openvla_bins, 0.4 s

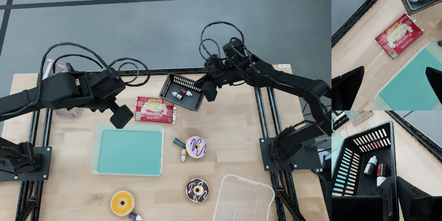R 116 -99 917, -79 16 59, 36 -67 65, 6. L -155 -25 794, 31 5 95, 68 68 -26, 79. Camera 949, 0 -35 -94

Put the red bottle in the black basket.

188 110 144 128 133 142 0 128 128 128 128 128 128 254
